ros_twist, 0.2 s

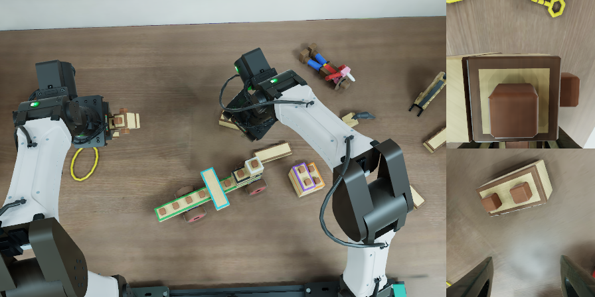R 390 -14 86, 12 34 -93, -64 -69 -34, 46. L 379 275 140, 37 -16 -92, 93 5 36, 31. Camera 29 31 896, 35 -1 -94, -3 -100 0

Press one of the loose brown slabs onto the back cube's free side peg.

right_twist: {linear: {x: -0.061, y: -0.089, z: 0.027}, angular: {x: -0.29, y: 0.32, z: -0.53}}
right_gripper: {position: 0.046}
left_twist: {linear: {x: 0.000, y: 0.000, z: 0.000}, angular: {x: 0.00, y: 0.00, z: 0.00}}
left_gripper: {position: 0.000}
